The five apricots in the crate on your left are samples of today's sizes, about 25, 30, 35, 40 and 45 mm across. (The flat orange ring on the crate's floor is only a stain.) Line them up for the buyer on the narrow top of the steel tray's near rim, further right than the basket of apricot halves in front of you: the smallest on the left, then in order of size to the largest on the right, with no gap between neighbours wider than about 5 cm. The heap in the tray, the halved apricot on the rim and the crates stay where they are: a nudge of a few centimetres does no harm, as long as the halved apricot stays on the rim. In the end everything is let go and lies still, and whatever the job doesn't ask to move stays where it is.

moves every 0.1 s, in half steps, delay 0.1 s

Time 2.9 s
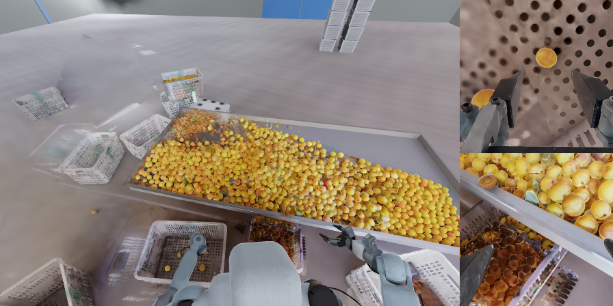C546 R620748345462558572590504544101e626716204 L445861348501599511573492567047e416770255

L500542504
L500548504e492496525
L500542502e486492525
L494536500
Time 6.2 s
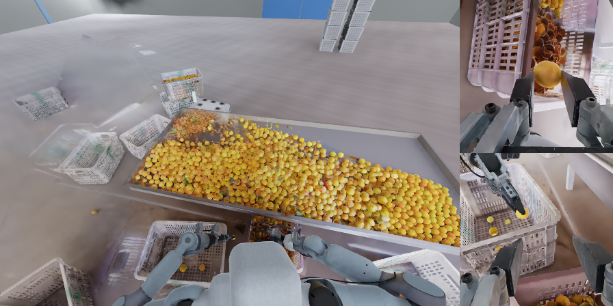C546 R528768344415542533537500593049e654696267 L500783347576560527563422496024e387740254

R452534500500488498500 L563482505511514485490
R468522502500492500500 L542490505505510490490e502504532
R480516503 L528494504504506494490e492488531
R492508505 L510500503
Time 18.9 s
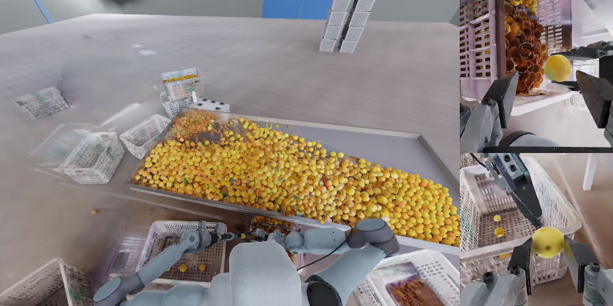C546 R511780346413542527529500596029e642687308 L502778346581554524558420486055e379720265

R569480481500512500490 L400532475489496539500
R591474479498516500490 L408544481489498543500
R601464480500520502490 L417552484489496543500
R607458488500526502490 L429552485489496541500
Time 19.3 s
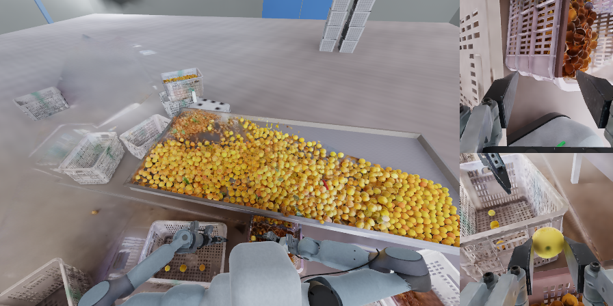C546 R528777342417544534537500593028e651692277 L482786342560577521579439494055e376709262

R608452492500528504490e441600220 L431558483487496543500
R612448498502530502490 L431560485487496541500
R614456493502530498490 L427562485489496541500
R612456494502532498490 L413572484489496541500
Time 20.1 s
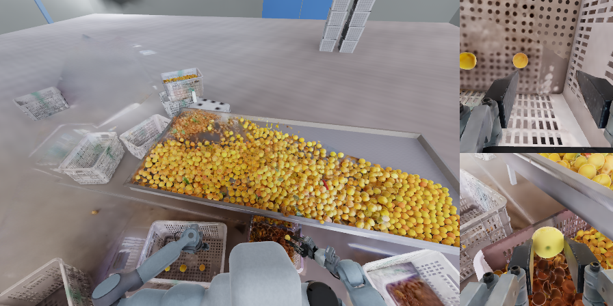C546 R576758337440544566574501567028e624705200 L443816335502600508600497506055e378718268

R614458501500534496490 L384572477492496523500
R619464509500536496490 L378570477493496519500
R621468513500536498490 L380570473493498513500
R622478523500536498490 L376568471493498511500
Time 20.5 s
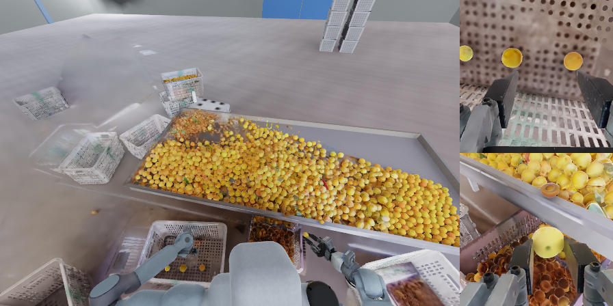C546 R596751338456545577587501549028e614704192 L423828333491599505599509507055e377715266

R624486529500536498490 L376566473495498508500
R617496539500534498490 L376570471497496508500
R614504550500532498490 L376574471497496508500
R594514555500526498490 L392572474496498506500
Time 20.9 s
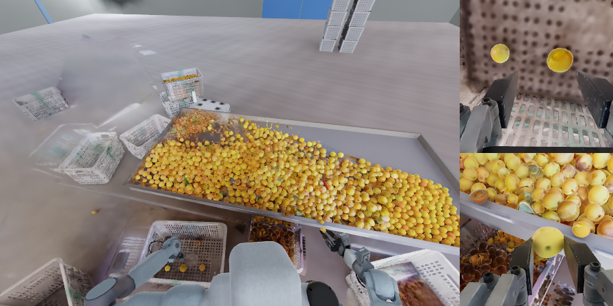C546 R620750345477546586597500526028e615707193 L400841329486599504599514508055e376712262

R580524554500522500490 L402568477496498506500
R558524546500516502490 L429562483496498504500
R545522541500512500490 L445558484
R528516528500506500490 L467542492
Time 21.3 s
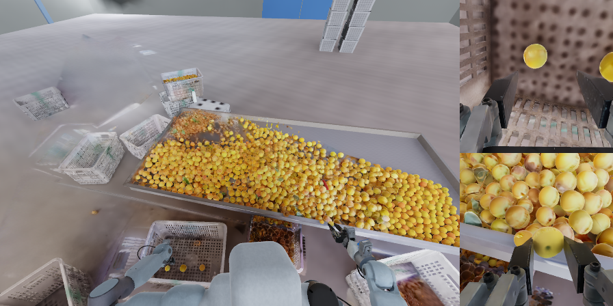C546 R634754355490547588599499512028e622712200 L383854326483599502598516508055e377715263

R517512519500504500490 L479530492e503506518
R511506511e513490509 L492514497e501500516
R502500506e508488505 L496504496
hold
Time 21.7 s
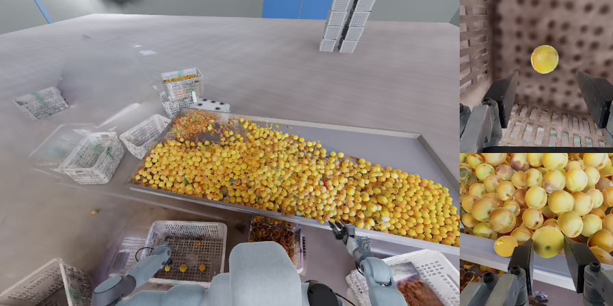C546 R637756358492547588600499509028e626712203 L380859325483599502598517508055e378717265

R504498502
R504496502
R504496502
hold
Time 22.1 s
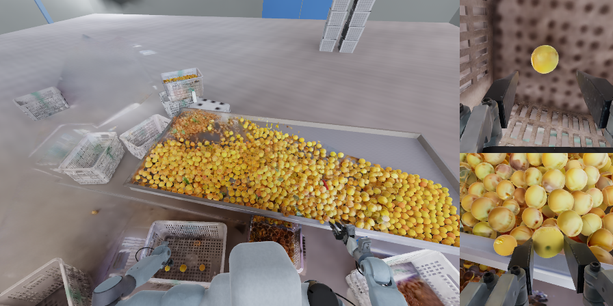C546 R638756358493547588600499509028e626712203 L380859325483599502598517508055e378717265

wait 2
R500504500 L496516498
R500510500 L494532498
R500518500 L492546495
R500520502500500502490 L490550495
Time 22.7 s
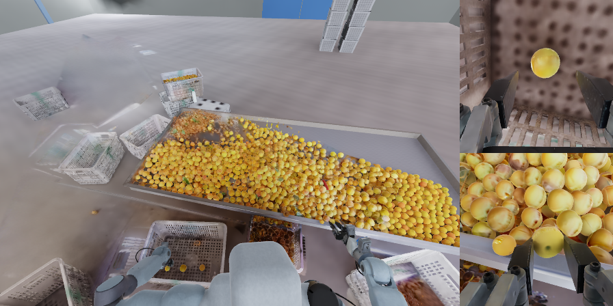C546 R638757358493547588600499509028e626712203 L379863325483599502598517508055e378720267

R500520502 L488544495
R502520500 L490538497
R502516500 L492526497498500502490e505510520
R502514500 L496518496498500502490e503502520
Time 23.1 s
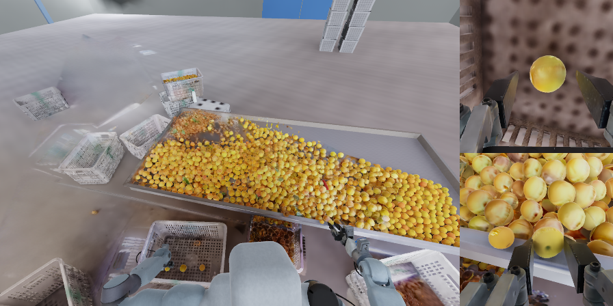C546 R638761358492546588600500509028e627712204 L378872324483599501598517508053e380725269

R500512500 L496508502500500502473
R500512498 L498504502500500500478
R500512498 L500502500500500500486
R500512498 L500502500500500500493
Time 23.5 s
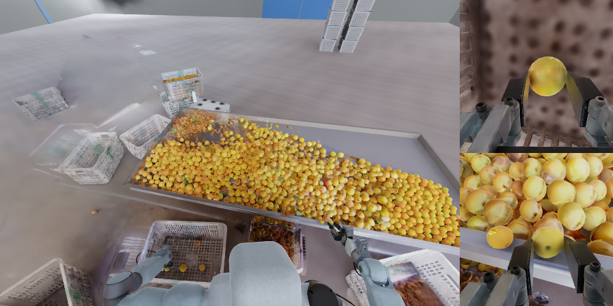C546 R638761359492545589600500509028e627713204 L377873325482598501598517509033e381725271

R500510496 L502502500500500500493
R500510496 L502502500500500500493
R500510496
R502510496
R500510496
R500510496
R500510496498500500518 L506482500
R502510496498500500518 L512462499
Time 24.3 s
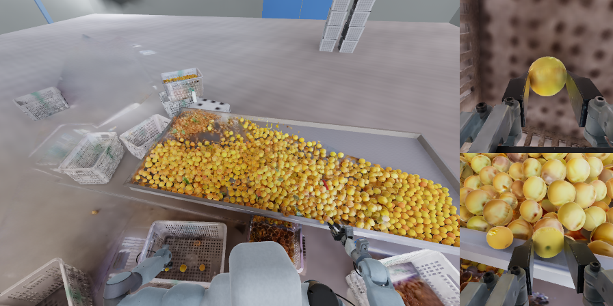C546 R638761359492545589600500509030e627713204 L377873325482598501598518509033e380724271

R502508496498500500514 L526436504
R500500500498500500505 L541420509502502496490
R499490486 L569404515503504492490
R498480472 L581396516503502492504
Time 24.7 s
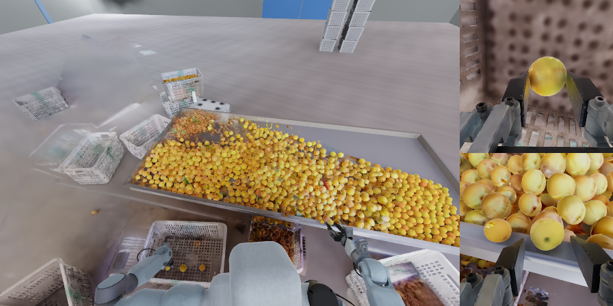C546 R638762358492547588600500509045e626712203 L383860324483599501598517509033e378717267

R480472451502494500500 L602400522503504490500
R463466441502488500500 L608404522505504490490
R429470441500478500500 L612410522505504490490
R404476445500472500500 L612414522505504490504
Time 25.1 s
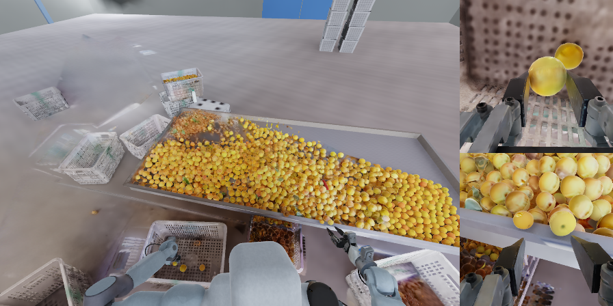C546 R632757348486546588599500516046e619708196 L401841327489599503599511509033e376709264

R385486459502468502505 L616418523505504488500
R381494469502468502505 L616420523505504486500
R376502479500466502505 L616422525507504481500
R374506483500466502500 L618424525508506479500
